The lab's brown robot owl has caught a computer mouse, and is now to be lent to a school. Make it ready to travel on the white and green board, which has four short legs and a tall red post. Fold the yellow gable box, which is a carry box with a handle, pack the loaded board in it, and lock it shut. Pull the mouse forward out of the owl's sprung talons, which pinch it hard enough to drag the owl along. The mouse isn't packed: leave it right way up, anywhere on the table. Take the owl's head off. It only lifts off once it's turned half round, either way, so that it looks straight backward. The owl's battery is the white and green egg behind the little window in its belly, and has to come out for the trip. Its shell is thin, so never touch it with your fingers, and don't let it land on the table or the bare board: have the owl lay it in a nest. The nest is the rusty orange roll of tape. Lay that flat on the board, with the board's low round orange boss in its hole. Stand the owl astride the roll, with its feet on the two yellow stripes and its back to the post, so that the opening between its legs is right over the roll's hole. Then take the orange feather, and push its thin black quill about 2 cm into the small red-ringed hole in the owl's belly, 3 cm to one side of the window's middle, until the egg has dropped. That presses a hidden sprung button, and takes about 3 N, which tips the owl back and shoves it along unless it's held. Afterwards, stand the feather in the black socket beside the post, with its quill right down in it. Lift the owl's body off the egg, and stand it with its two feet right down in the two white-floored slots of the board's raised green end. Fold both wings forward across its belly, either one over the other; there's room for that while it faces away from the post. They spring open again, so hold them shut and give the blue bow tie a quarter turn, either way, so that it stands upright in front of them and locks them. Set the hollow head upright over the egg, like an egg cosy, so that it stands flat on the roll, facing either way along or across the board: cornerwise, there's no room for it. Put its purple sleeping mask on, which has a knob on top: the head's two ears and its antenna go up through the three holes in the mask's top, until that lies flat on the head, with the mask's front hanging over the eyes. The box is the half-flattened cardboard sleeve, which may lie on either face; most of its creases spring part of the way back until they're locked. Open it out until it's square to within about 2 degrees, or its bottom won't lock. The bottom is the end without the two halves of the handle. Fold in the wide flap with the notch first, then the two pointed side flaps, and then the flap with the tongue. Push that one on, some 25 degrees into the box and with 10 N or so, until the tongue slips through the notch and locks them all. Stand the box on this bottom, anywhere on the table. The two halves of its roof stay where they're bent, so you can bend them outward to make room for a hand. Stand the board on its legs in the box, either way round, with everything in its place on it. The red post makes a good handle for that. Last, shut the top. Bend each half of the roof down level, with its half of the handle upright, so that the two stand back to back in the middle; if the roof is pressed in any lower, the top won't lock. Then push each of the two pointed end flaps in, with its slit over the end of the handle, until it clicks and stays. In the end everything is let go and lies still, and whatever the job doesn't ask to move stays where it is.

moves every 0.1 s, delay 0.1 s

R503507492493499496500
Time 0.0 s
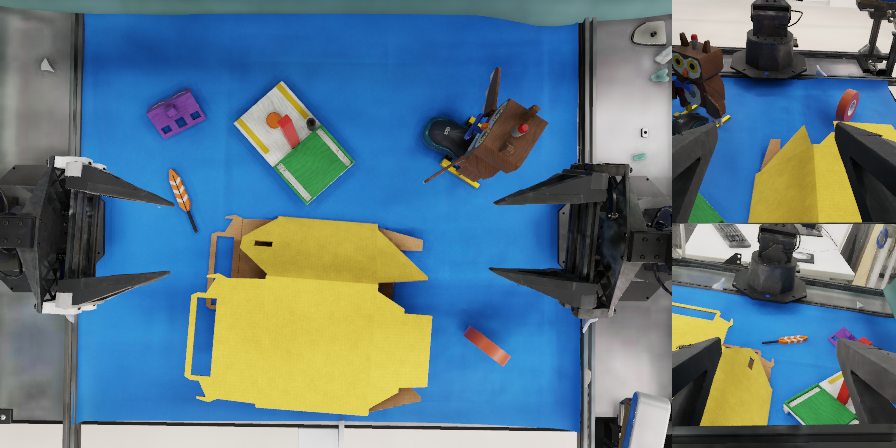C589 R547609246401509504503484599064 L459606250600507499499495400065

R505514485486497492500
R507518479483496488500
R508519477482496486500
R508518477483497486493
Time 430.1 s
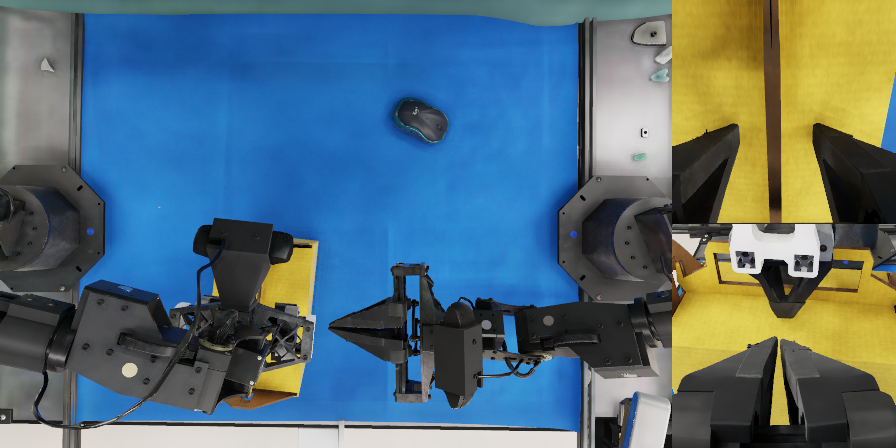C589 R505628219404527501501501600000 L476636226498600500599502490039

hold
hold
hold
hold
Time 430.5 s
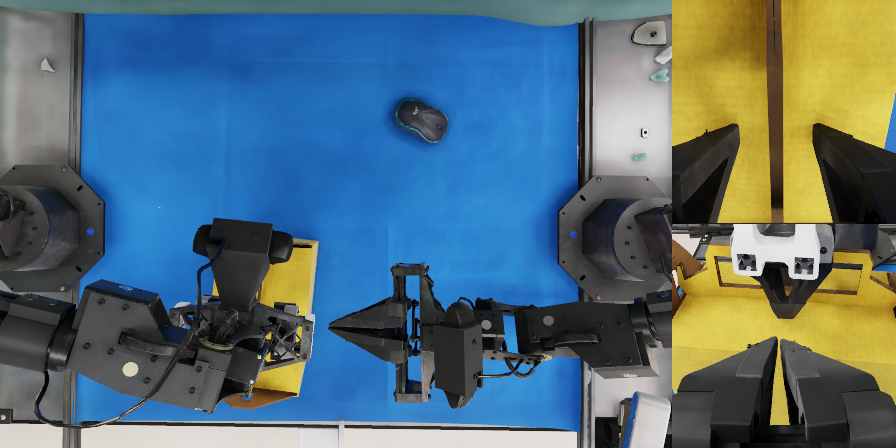C589 R505628219404527501501501600000 L476637226497600500599503490039

hold
hold
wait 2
R494496513497498493500 L499486494500500500488
R487492525494496487500 L498474489500500500488
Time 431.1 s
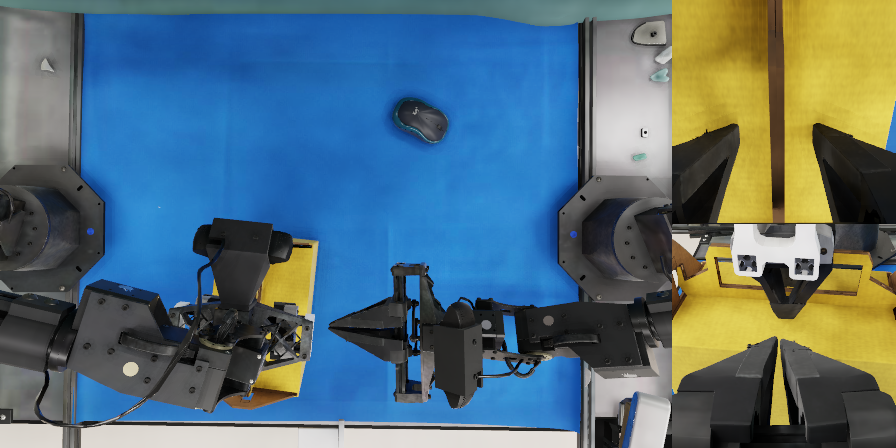C589 R505628219404528499500501600000 L476636226496600500599504490036

R483486536494498485500 L499466478499500499493
R483484538496499486500 L500463468
R486486529497498488500 L499467466
R486485528498498486500 L499474465499501492495
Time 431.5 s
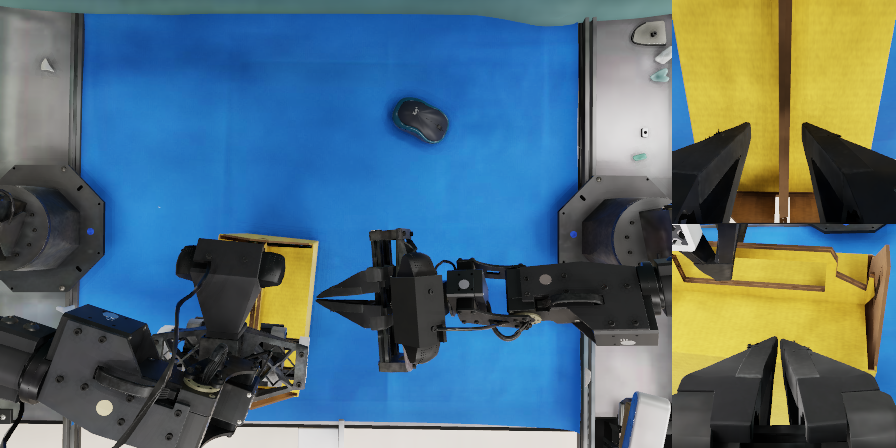C589 R501626229411545493496507600000 L475627220496600501599504490028

R484484532500498484500 L499480465499501486495
R484487537504499481500 L500485468498501481492
R484489538505500480500 L498489473497501479495
R484489535505502480500 L499494478497501478492
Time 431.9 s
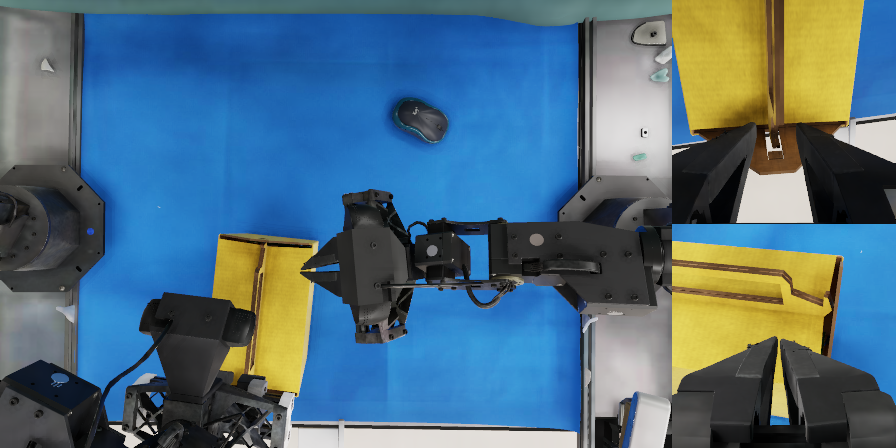C589 R497621238422562491494507600000 L474622209511599500599489490020

R485489535505503481500 L500495480497501478494
R484493532505504482500 L499495479498501478493
R482497530506504483500 L499496478498501478495
R481507518504503489500 L498496477498502478495
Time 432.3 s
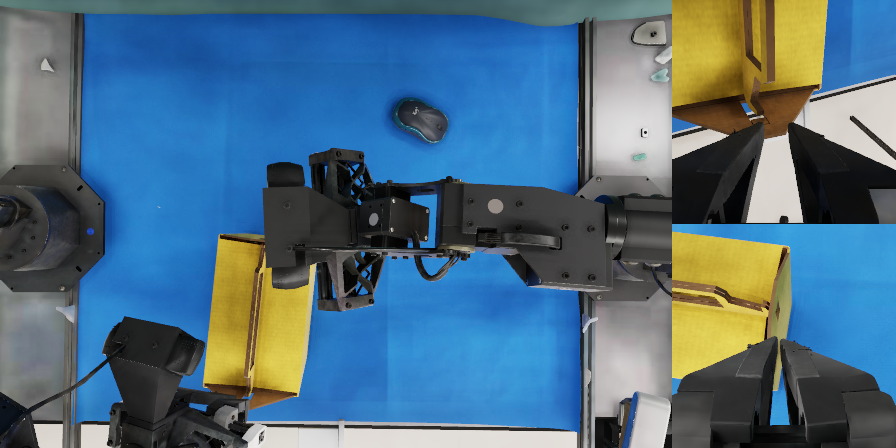C589 R492619248439579497497501600000 L473622203536593497593464491011

R481513508501502496500 L499496479498502479500
R486510504 L500496485498502485500
R487508501 L500501488499502488495
R487507499 L501504491499501489496
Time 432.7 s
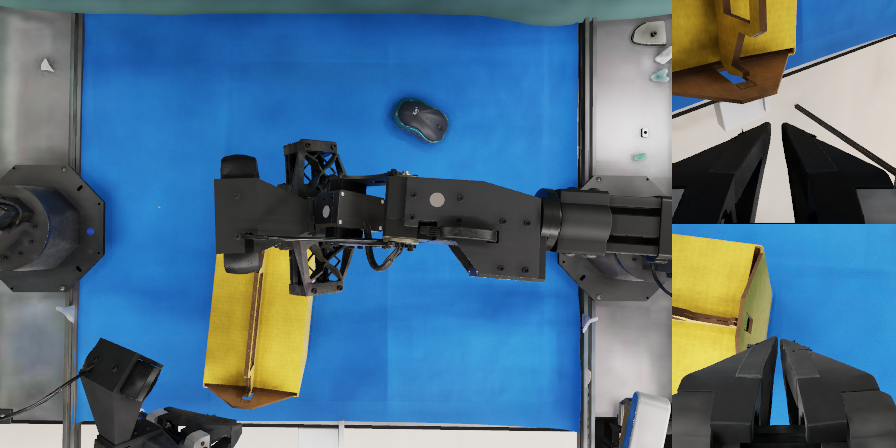C589 R487624251446584500499499600000 L473622197555583495583445492003

R487507499 L500505490500502489500
R489504498 L499503490500502492500
R492499497 L500504493500502495500
R494495498 L501505497500502497500
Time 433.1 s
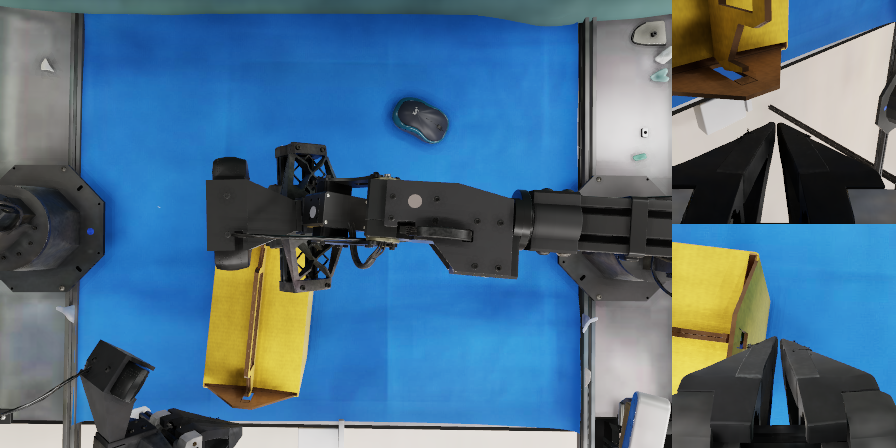C589 R484628251446584501499499600000 L473624195563577494577436493000

R496494498 L501506498
R496493498 L501507498
R497494499 L500506499
R497495499 L501507499
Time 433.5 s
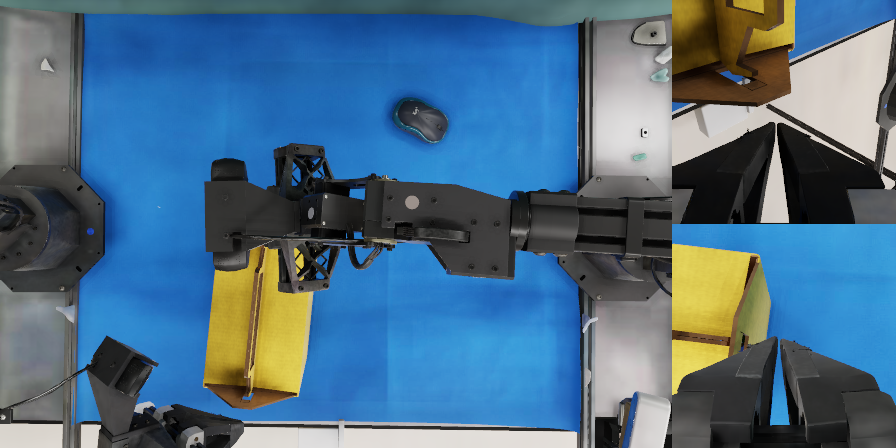C589 R484629251446584501499499600000 L473626195565576494576435492000

R496493499 L501504499
R496493498 L501502499
R496493499 L502500499
R497494499 L502499498
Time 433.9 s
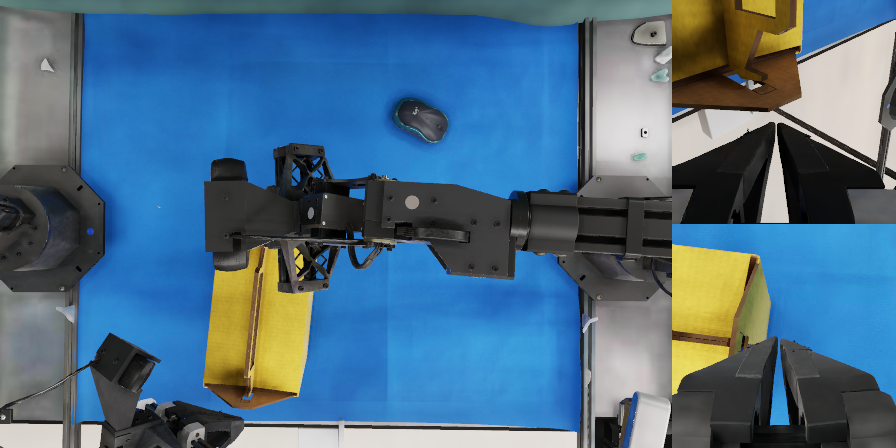C589 R484628251446584501499499600000 L472628195565576493576435492000

R497494498 L502499498
R497495498 L501500498
R497495499 L502499498
R498496499 L502499498
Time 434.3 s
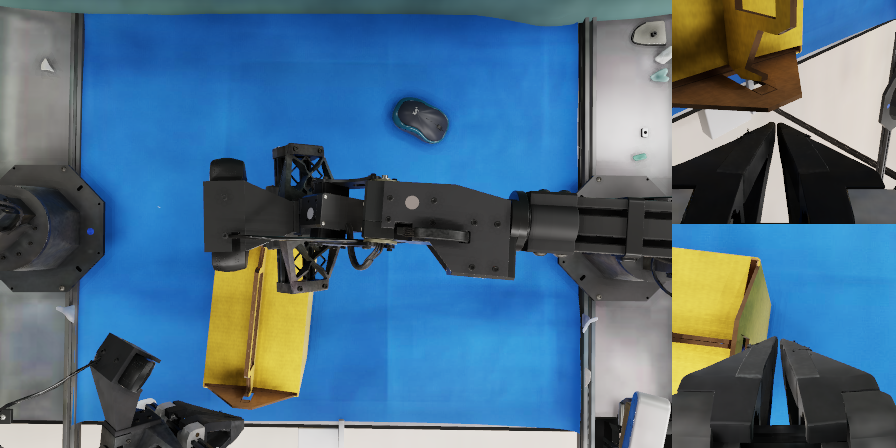C589 R484628251445584501500499600000 L472628195565576493576435492000

R498496499 L502499498
R498496499 L502499498
R498496499 L502499498
R498496499 L502499498
R498496499 L502500499
R499498499 L501500498
hold
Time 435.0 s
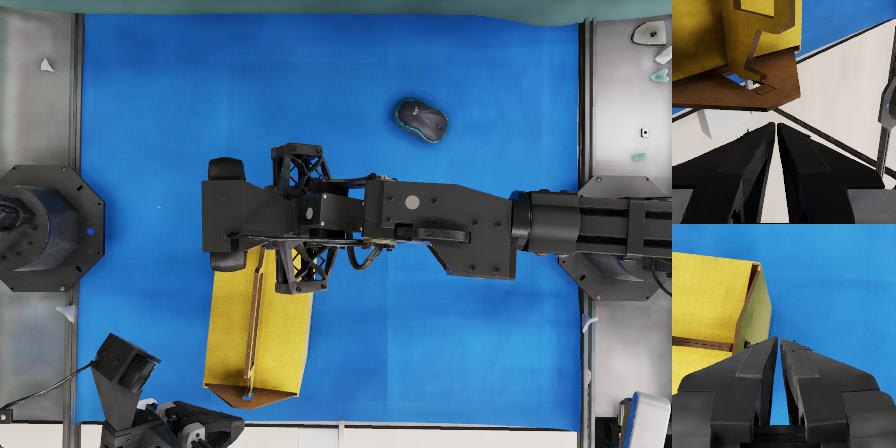C589 R483627251445583501500499600000 L473628195565576493575435492000

hold
hold
hold
hold
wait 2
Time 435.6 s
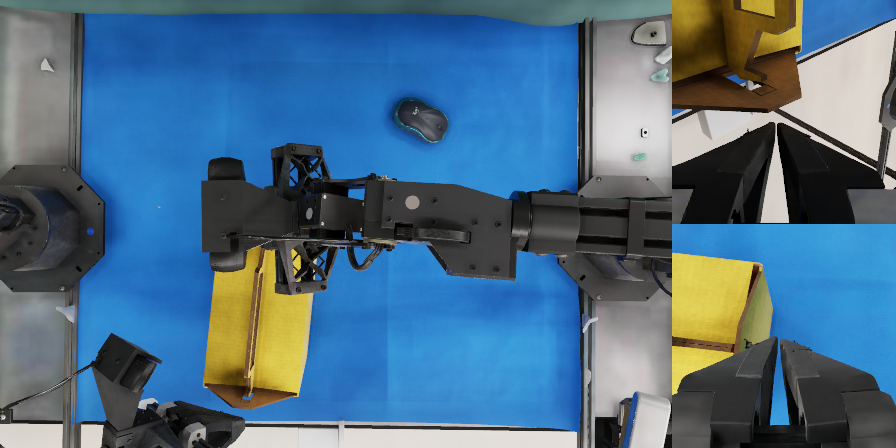C589 R483627251445583500500499600000 L473628195565576493575435492000

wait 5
R500497496 L500499505
R501495492 L499498509
R501494489 L499498512
R501496487 L498499515
R500496488 L498501516
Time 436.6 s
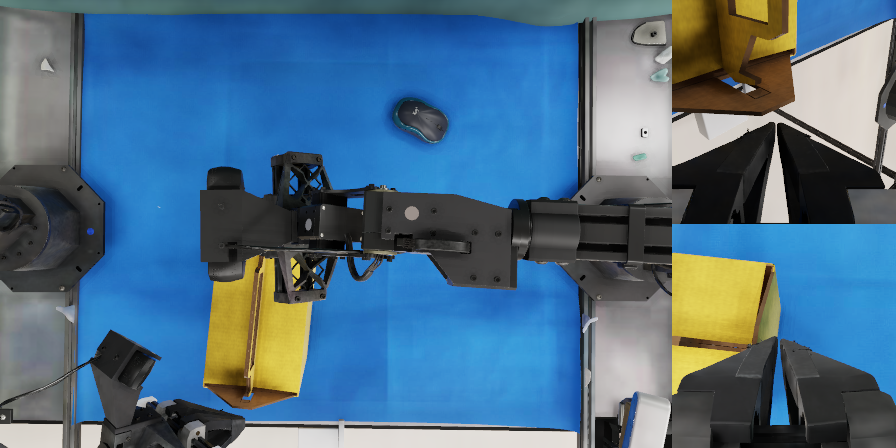C589 R483627248445583500500500600000 L473627197565575493575434492000

R500495488 L499502516
R500497488 L499502516
R500498488 L499503515
R500500488 L499504514
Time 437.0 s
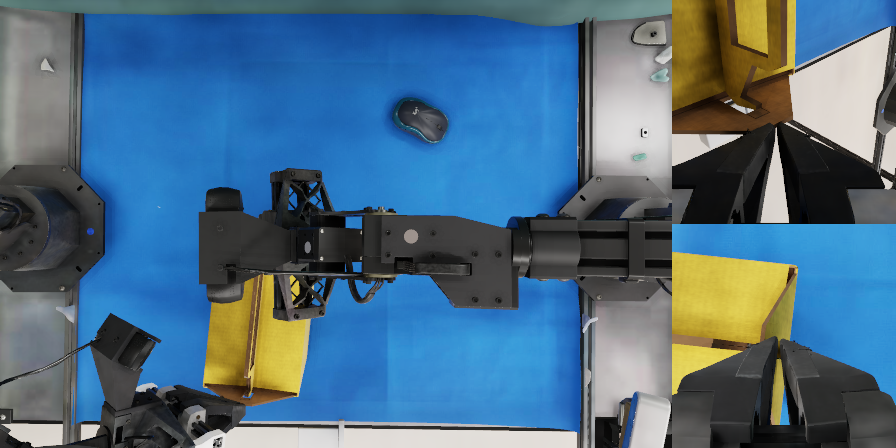C589 R483627244445583500500500600000 L473627201565575493575434492000

R499502488 L499505514
R499504488 L499507515
R499506489 L499508515
R500507493 L500509514
